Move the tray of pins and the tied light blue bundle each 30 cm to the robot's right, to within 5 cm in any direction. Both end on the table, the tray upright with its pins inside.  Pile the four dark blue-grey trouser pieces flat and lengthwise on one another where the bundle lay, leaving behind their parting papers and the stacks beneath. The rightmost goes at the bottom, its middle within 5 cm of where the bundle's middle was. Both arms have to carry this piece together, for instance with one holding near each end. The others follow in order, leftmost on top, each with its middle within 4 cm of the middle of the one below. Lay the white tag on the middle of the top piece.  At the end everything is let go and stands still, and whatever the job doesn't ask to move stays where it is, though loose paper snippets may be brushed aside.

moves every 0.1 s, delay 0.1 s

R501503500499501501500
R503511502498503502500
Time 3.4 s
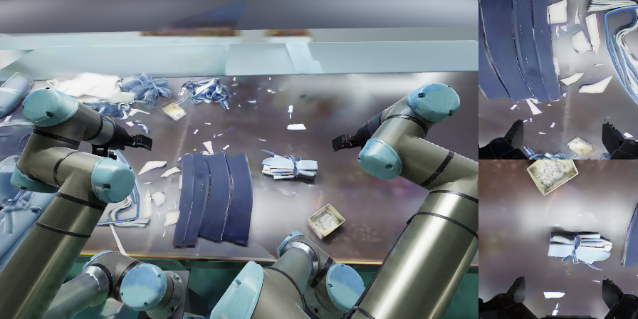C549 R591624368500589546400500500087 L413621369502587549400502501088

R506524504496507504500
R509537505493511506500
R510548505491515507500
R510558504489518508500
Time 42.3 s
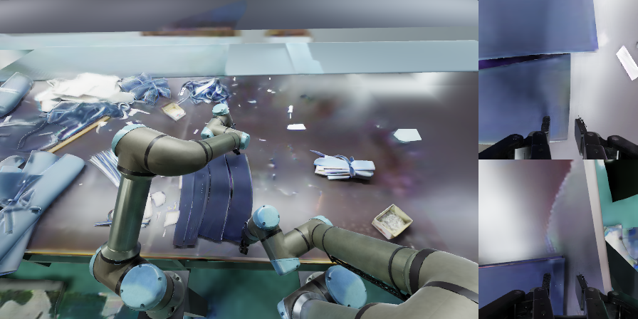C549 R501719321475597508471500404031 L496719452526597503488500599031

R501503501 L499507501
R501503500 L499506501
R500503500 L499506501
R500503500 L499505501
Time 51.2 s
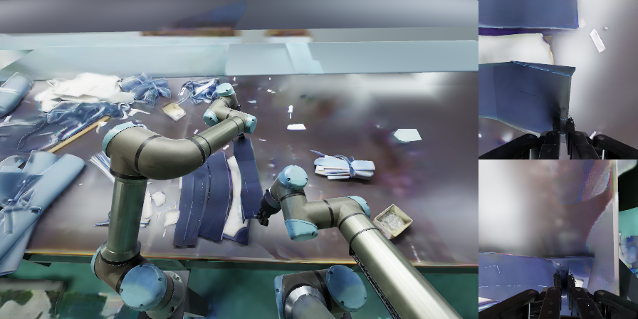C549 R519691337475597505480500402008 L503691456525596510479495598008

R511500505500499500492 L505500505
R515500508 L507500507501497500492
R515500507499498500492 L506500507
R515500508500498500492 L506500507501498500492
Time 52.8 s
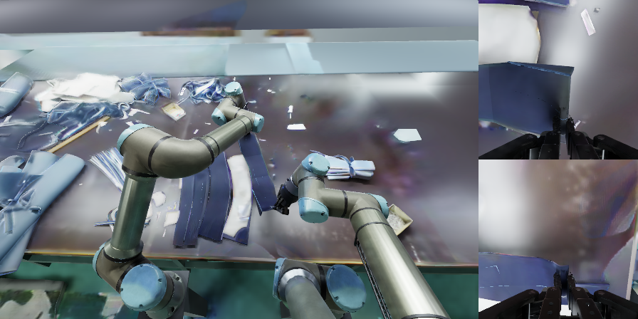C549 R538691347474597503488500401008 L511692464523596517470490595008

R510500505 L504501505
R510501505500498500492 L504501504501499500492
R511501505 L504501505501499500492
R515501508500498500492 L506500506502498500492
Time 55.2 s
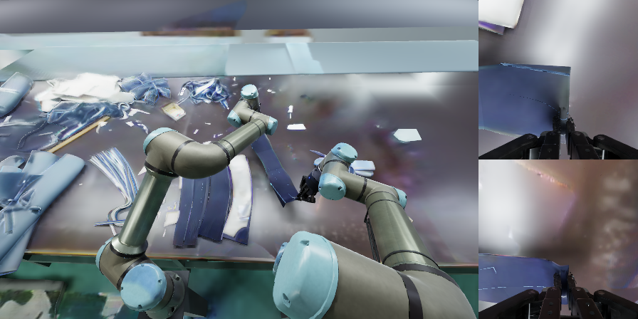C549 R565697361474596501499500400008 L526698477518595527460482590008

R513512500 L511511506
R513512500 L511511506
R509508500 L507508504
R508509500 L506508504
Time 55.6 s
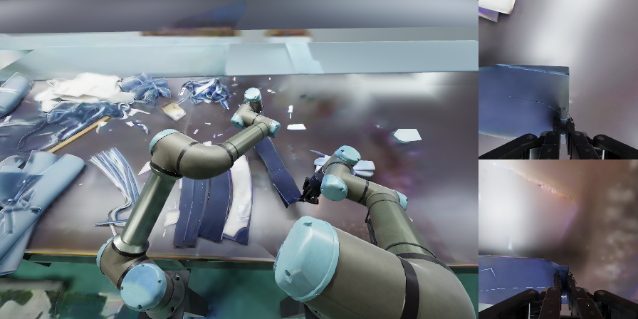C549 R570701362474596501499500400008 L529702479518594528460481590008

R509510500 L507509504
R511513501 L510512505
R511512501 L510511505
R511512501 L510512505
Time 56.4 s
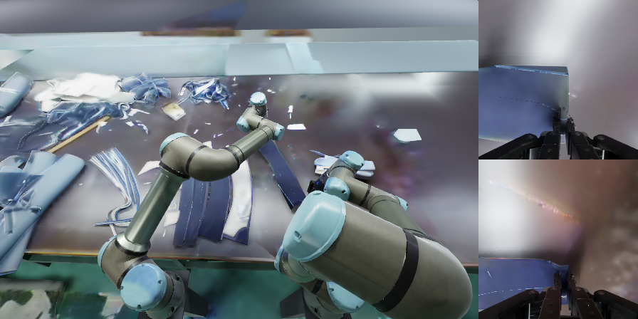C549 R577708363474596501499500400008 L536709482517594529460480589008

R511513500 L510511505
R511512501 L510512505
R511512501 L510511504
R511511501 L509511504
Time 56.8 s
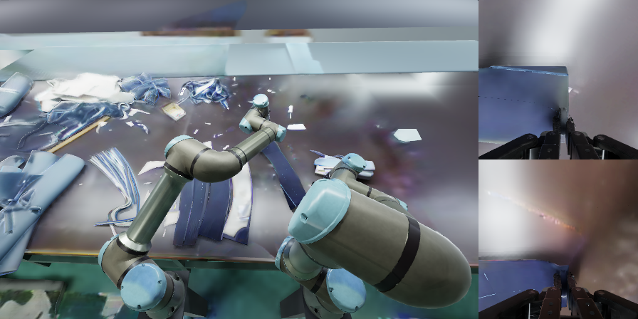C549 R581712364474596501499500400008 L539713484517594529460480589008

R509511500 L508509504
R506507499 L505506503
R505506499 L505505502
R506506500 L505506502
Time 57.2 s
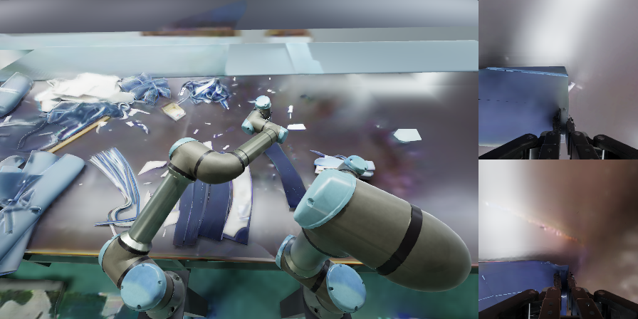C549 R584716364474596501499500400008 L542716485517594529460480589008

R507508500 L505507503
R506507500 L505507503
R505506499 L504506502
R505505500 L504506502
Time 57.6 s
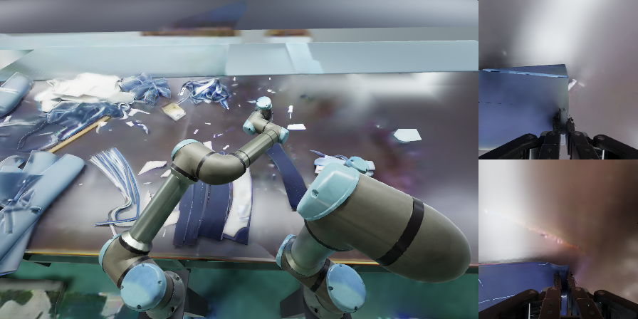C549 R586718364474596501499500400008 L544718486517594529460480589008

R505505500 L504505501
R504505500 L504504502
R504504500 L503504501
R503504499 L502504501
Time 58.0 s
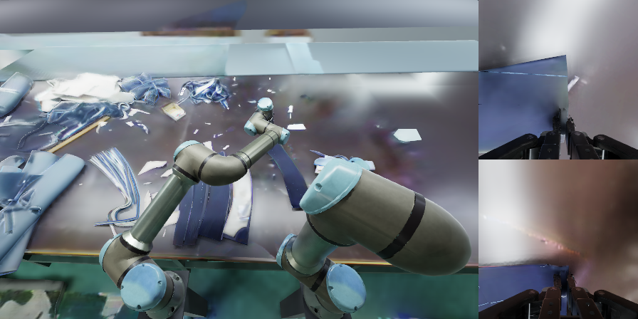C549 R587719365474596501499500400008 L545719487517594529460480589008

R503503499 L502504501
R503503499 L503503501
R503503500 L502502501
R503503500 L502502501
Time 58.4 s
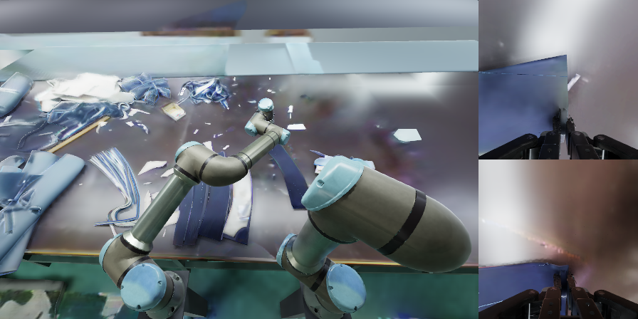C549 R588720365474596500499500400008 L546720487517594529460480589008

R502503500 L501502501
R503502500 L502503501
R502502499 L501503500
R503502499 L502503501
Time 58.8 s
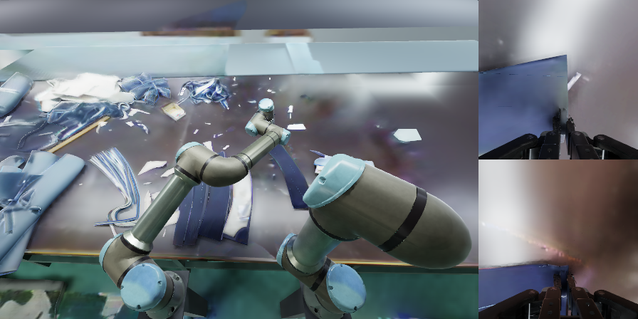C549 R589721365474596501499500400008 L547721487517594529460480589008

R502502500 L501502501
R502503499 L502503501
R502503500 L501502501
R503502499 L501502501
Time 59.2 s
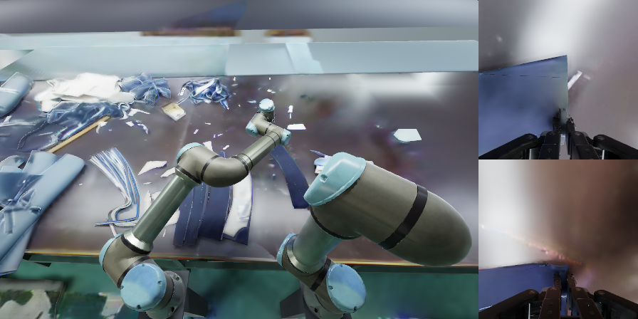C549 R589722365474596501499500400008 L547722488517594529460480589008

R502502499 L501502501
R502501499 L501502500
hold
hold
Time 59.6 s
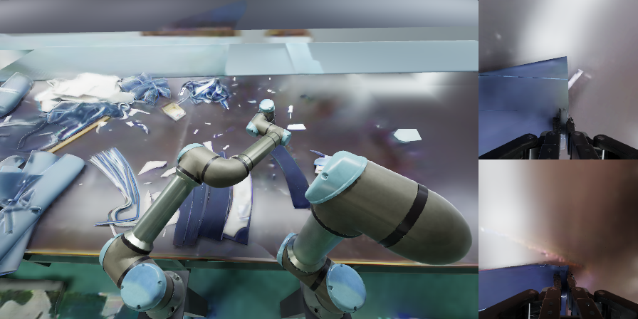C549 R590722365474596501499500400008 L548722488517594529460480589008

hold
hold
hold
hold
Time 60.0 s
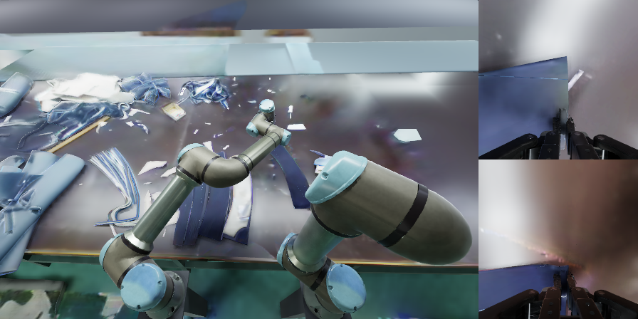C549 R590722365474596500499500400008 L548722488517594529460480589008

hold
R500500500500499500523 L500500500501500500523
R500500500500499500523 L500499500501500500523
R500500500500499500523 L500499500500500500523
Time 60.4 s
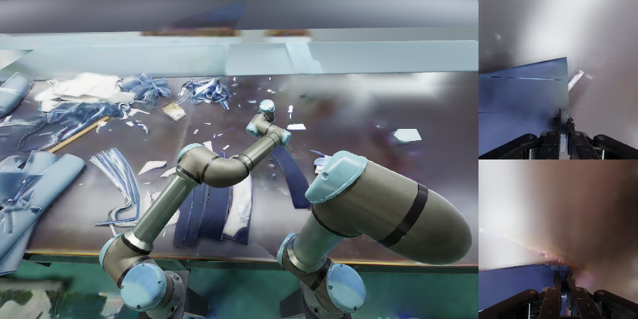C549 R590723365474596500499500400014 L548723488517594529460479589014

R500500501500500500510 L501496501500500499511
hold
L499504500
hold
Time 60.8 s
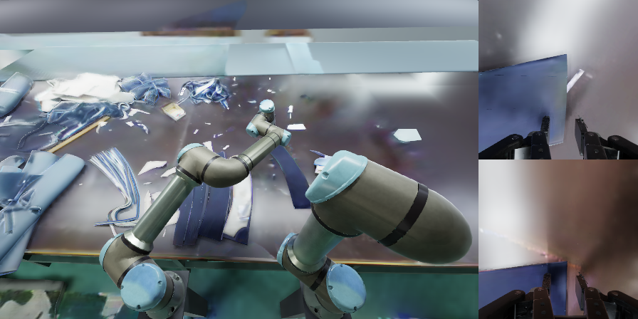C549 R590723365474596500499500400031 L548723488517594529460480589031

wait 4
R500494500 L500494500
R500488500 L500488500
R500483500 L500482500
R500483500 L500480500
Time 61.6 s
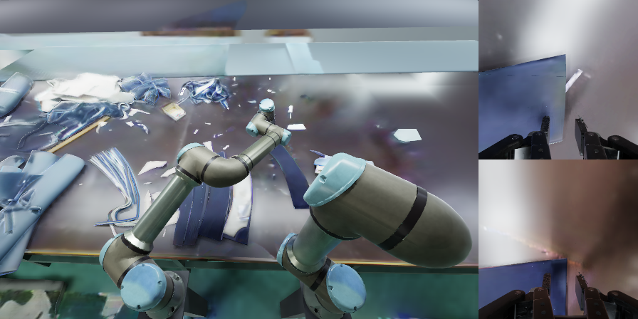C549 R590720365474596500500500400031 L548721488517594529460480589031

R500483500 L500481500
R500483500 L500481500
R500483500 L500481500
R500486500 L500484500
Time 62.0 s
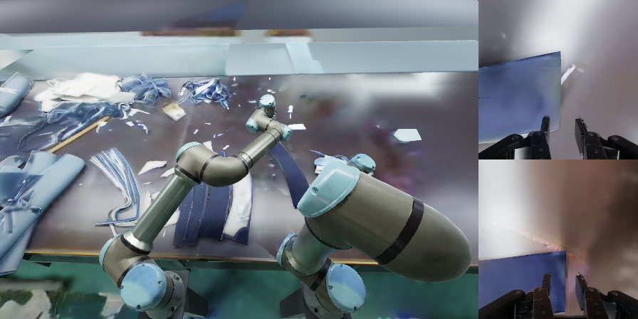C549 R590714365474596500500500400031 L548715488517594529460480589031

R500492500 L500490500
R500498500 L501495501
L500497500
L500498500
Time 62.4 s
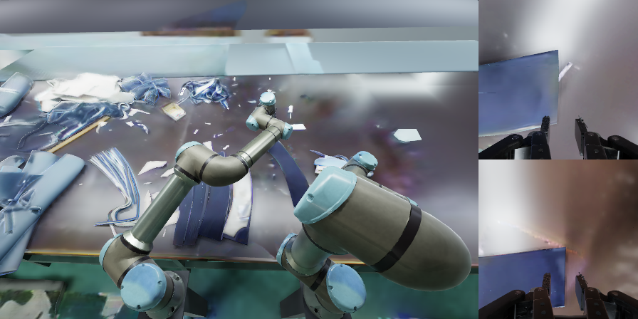C549 R590711365474596500500500400031 L548711488517594529460480589031

hold
L501498501
hold
hold
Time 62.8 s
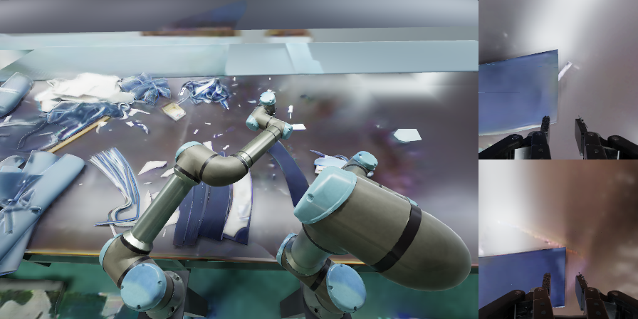C549 R590711365474596500500500400031 L548711488517594530460479589031

L499504499
L499503499
hold
hold
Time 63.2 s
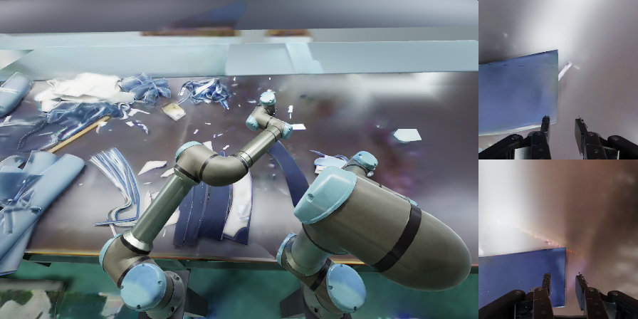C549 R590711365474596500500500400031 L548712488517594529460480589031

L501498500
hold
hold
hold
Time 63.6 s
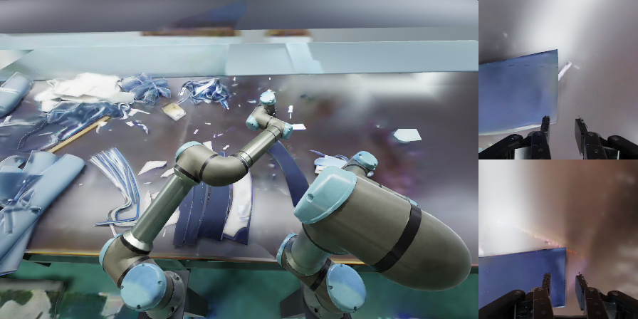C549 R590711365474596500500500400031 L548711488517594529460480589031

hold
L496500500
L484499500499501501500
L466499500497502501500
L447498498496502501500
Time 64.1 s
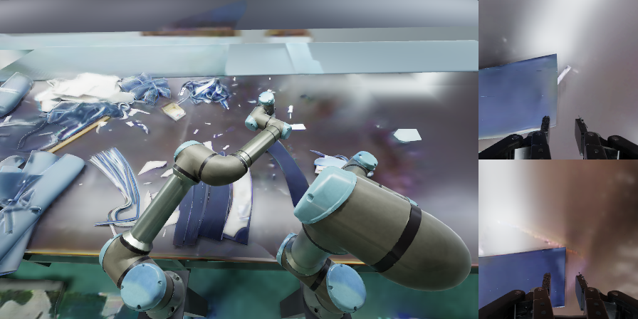C549 R590711365474596500500500400031 L545711488517594528460480590031

L432499493495503500500
L421499486495503500500
L413499479494503499500
L408500470493503499500
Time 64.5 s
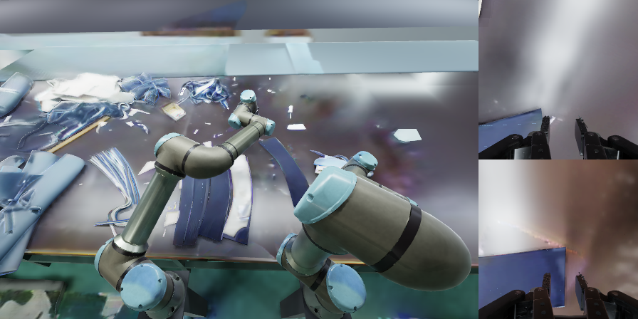C549 R590711365474596500500500400031 L520711484517596522464486592031

L408501462493503498500
L411502455494503497500
L419502451495503497500
L429502451496503497500
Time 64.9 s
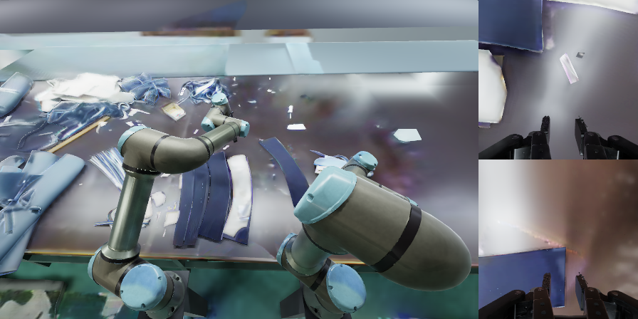C549 R590711365474596500500500400031 L487712469521597513467495594031

L442502455497502497500
L457502464497501497500
L474501477
L489500490
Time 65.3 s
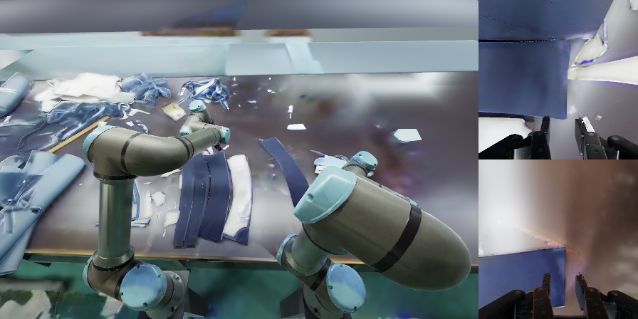C549 R590711365474596500500500400031 L467712454525597508469500595031

L497500497
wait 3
R498500500
R493500502499501499500
R485501505
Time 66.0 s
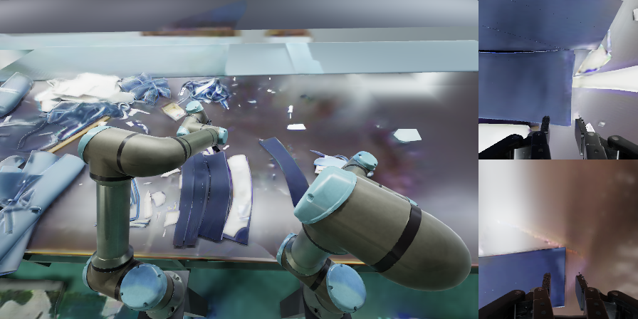C549 R590711365474596500499500400031 L466712452525597508469500595031

R477501508499501498500
R469501511499502497500
R461501511498503497500
R454502511498503496500
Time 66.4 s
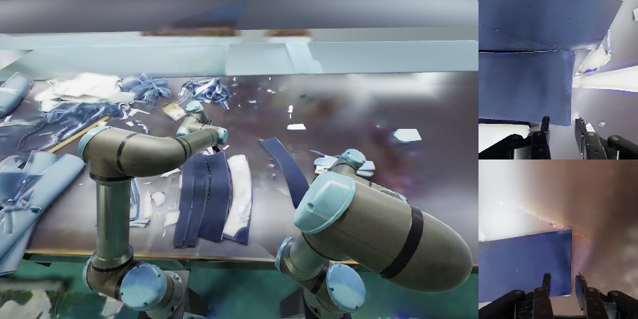C549 R581712368476597499497499400031 L466712452525597508469500595031

R447502510499503497500
R440502508500504496500
R434501504500505497500
R429501500500505497500
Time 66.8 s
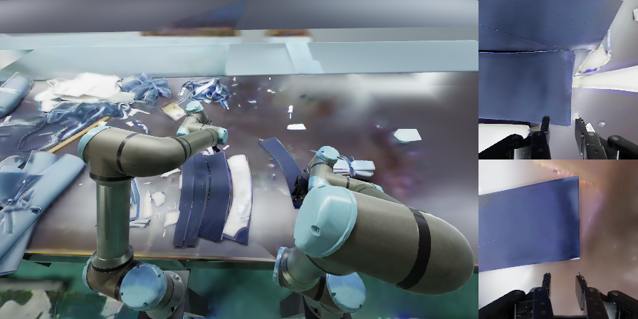C549 R561713371480598499493498400031 L466712452525597508469500595031

R425501495501505497500
R423501490502505498500
R421500483502505499500
R421500477502505500500
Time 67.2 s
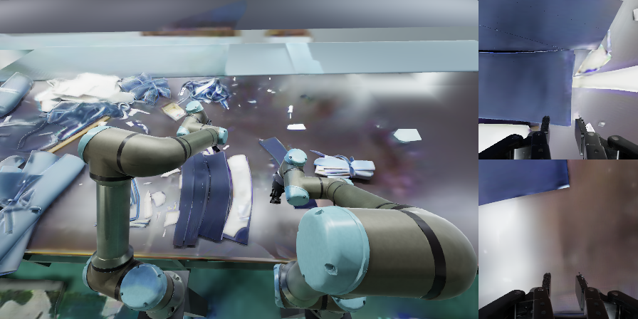C549 R534713369483599502486499401031 L466712452525597508469500595031

R422500471502506500500
R424500466502506501500
R428499460501505502500
R433499456501505503500
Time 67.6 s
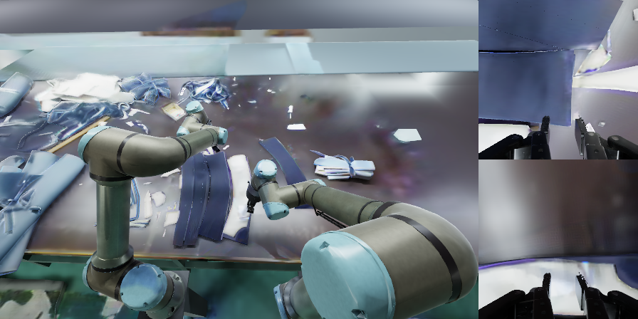C549 R506713357483598505479501402031 L466712452525597508469500595031

R439498454501505503500
R445499453501505503500
R452499454500503503500
R459498457500503503500
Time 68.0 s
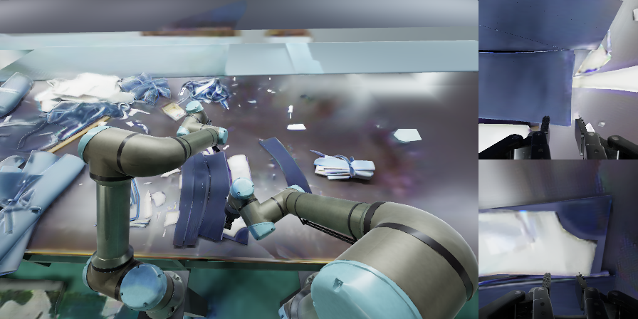C549 R484713340479598507473501404031 L466712452525597508469500595031

R466498462500503503500
R473498468500503503500
R481499477
R490499485
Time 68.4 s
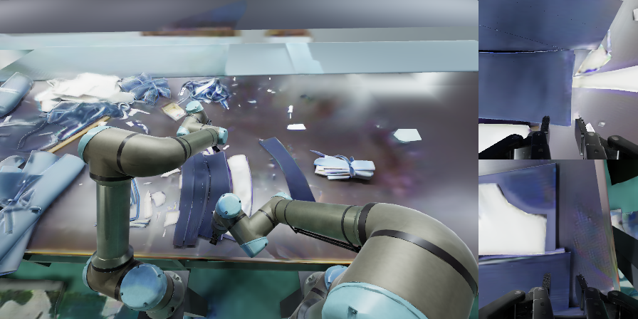C549 R472712327476597508470500405031 L466712452525597508469500595031

R496500494
hold
hold
hold
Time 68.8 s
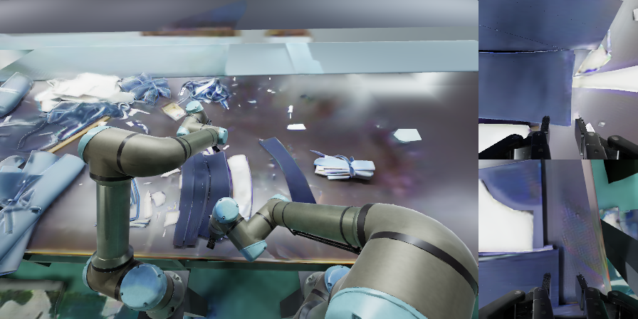C549 R470712324476597507470500405031 L466712452525597508469500595031

hold
R500504501 L499505501
R500507502 L499509502
R501510502 L499512502
R502510502 L500513501
R502509502 L499512501
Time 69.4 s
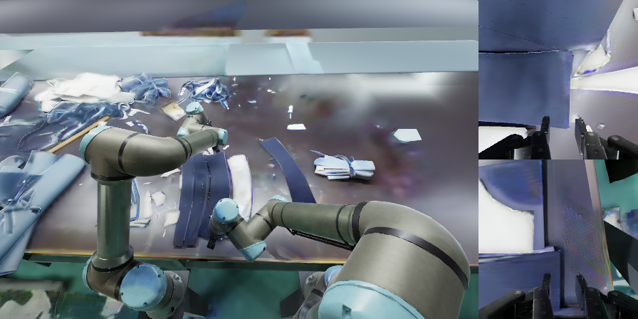C549 R470714325475597508470500405031 L466714453525596508469500595031

R502508502 L499511501
R501507501 L499510501
R501507501 L500510501
R501506501 L500509501
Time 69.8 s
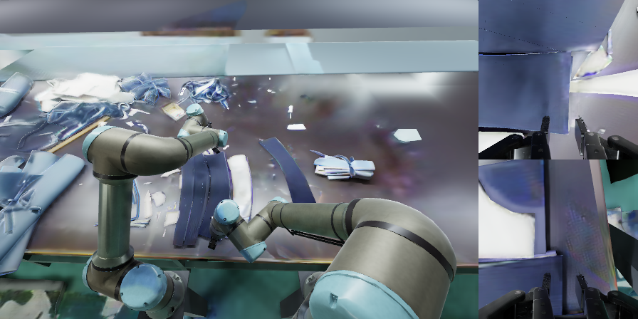C549 R471717325476597508470500405031 L465717454525596508469500595031

R501506501 L500508501
R501505501 L500507500
R501505501 L500507501
R501504501 L499507500
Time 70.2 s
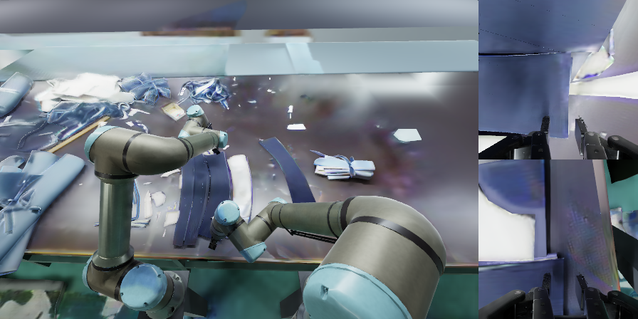C549 R471719326476597508470500405031 L465719454525596508469500595031

R501504501 L499507500
R501503500 L500506500
R501503500 L500506500
R500503500 L500506500
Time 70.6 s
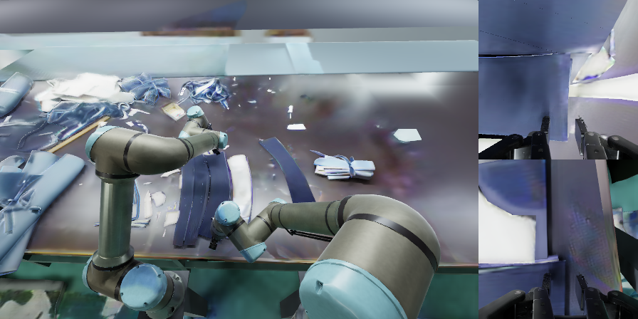C549 R471720326476597508470500405031 L465720454525596508469500595031

R500503501500499500500 L500506500500499500500
R500503501 L500506500
R501503501 L500506500
R501503500 L500506500
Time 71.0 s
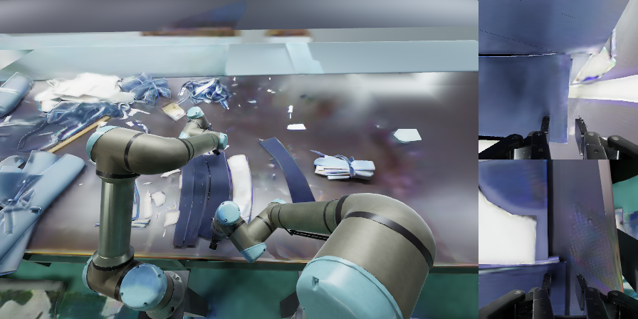C549 R471721326476597508470500404031 L465721454525596509468500595031

R501503500 L499506500
R500503501 L499505501
R501503501 L499505500
R501502501 L500505500
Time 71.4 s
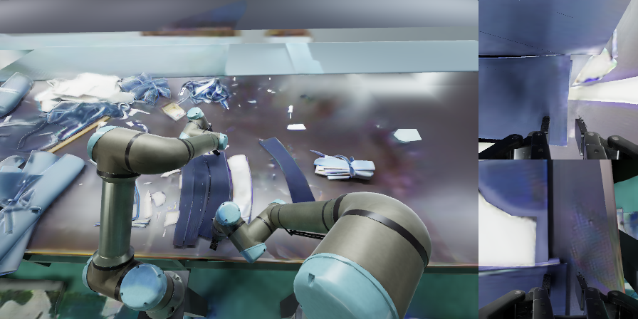C549 R471722326476597508470500404031 L465722454525596509468500595031

R500501500500500500470 L500504500499500501469
R500501500500500500470 L500504500499500501469
R500501500500500500471 L500503500499500500471
R500500500500500500488 L501503499500500500487
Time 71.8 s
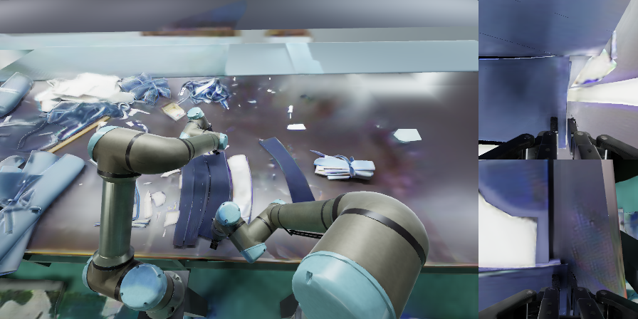C549 R471723326475597508470500404010 L465723455525597508468500595011

R500500500500500500492 L501502499500500500492
R500500500500500500492 L499502499500500501492
R500500500500500500492 L501500500500500500492
hold
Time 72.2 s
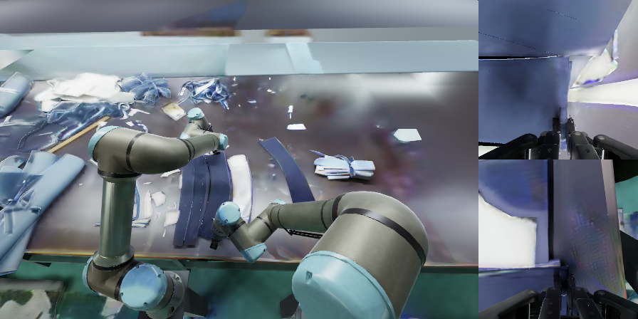C549 R471723326476597508470500404008 L465723455525597508468500595009

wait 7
R500494501 L500494499
R500488502 L500489498
R500483503 L499483497
R499482504 L499481497
R499482504 L500481497
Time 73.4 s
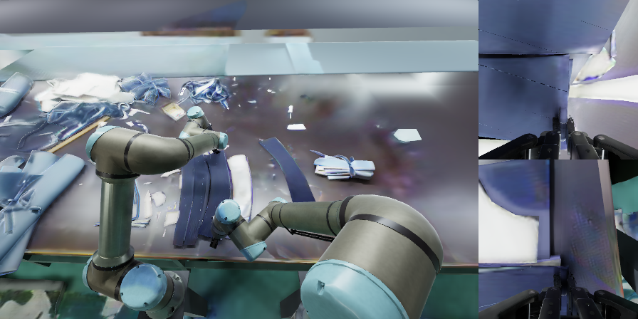C549 R472719327476597507471500404008 L465720454525597508468500595009

R499482504 L500482497
R500483503 L500482498
R500483503 L500481498
R499488502 L500485499
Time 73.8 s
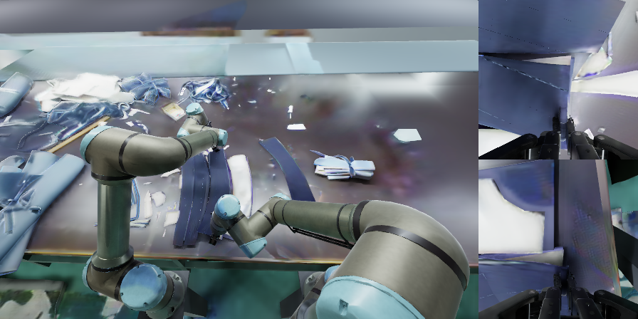C549 R472713328476597508470500404008 L465714453524597508468500595009

R499488502 L500485500
R499487501 L500484500
R500482501 L500480500
R500482502 L500480499
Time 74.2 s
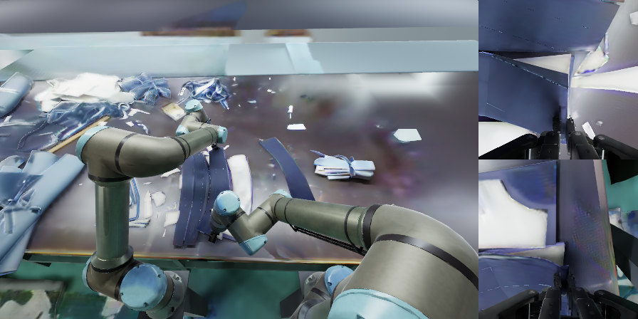C549 R472708328476597508470500404008 L465710452524597508468500595009

R499483502 L500480499
R499483502 L500479499
R499483501 L500479499
R500483501 L500480500
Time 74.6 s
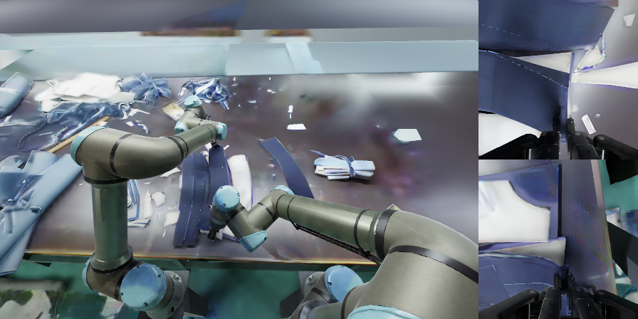C549 R472702329476597508470500404008 L465704452524597508468500595009

R499488501 L500485500
R499494500 L499491501
L499496501
L499497501
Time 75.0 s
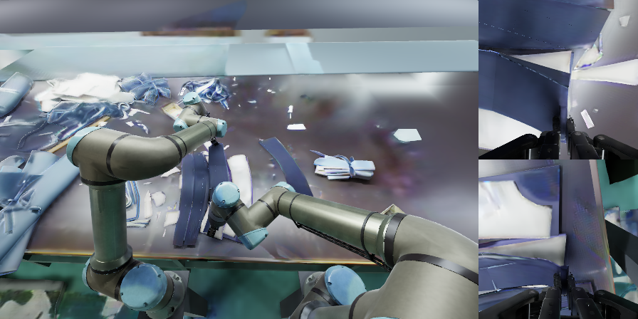C549 R471699330476597508470500404008 L465700451525597508468500595009

L499497501
L499497501
L499497501
L499498501
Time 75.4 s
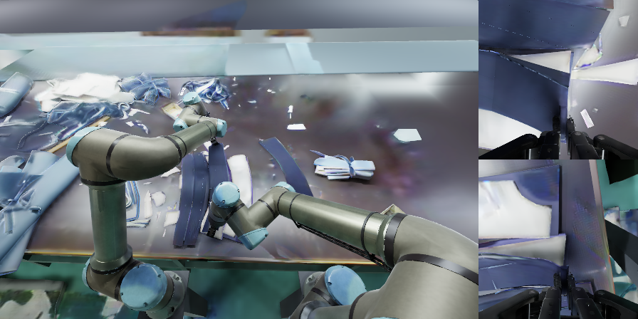C549 R471698329476597508470500404008 L465700451525597508468500595009

hold
hold
hold
R505496503 L503496500
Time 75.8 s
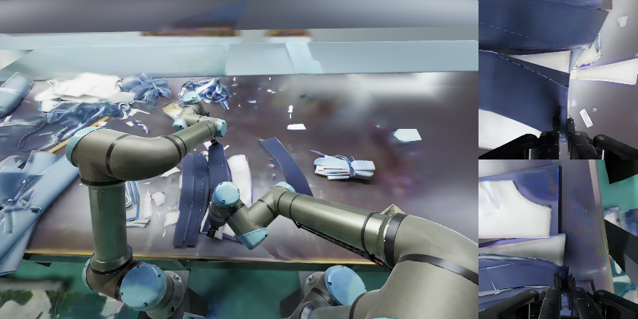C549 R471698329476597508470500404008 L465699452525597508468500595009

R509493505 L506492500
R512490507500499500492 L508490499500499500492
R511491507 L509490499
R512490507500498500492 L508490499
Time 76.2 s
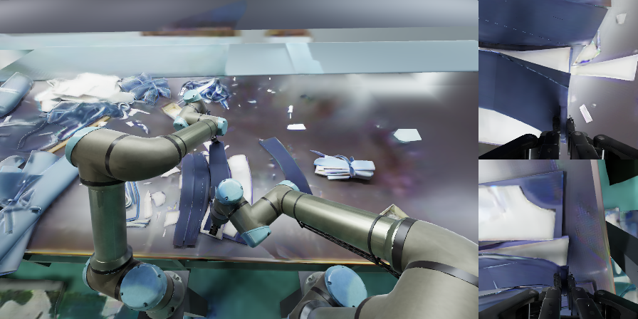C549 R474696331476597507471500404008 L467697452525597509468500595009

R511489508 L509490500500499500492
R512489507 L508490500
R510491507 L508491500501499500492
R512494506500499500492 L508495501501499500492
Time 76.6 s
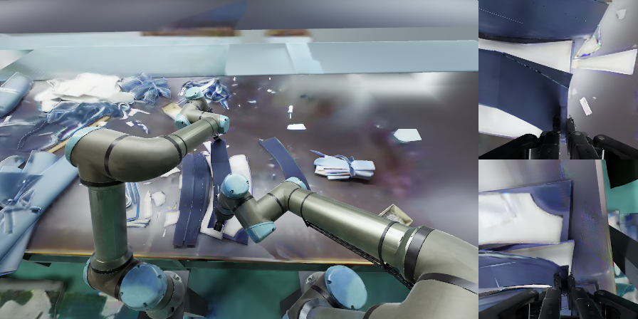C549 R478692333475597507472500404008 L469693452525596509466499594009

R514498506 L510498502
R516499506500498500492 L511501503500498500492
R516500506 L511502503
R516499505 L511503503500498501492
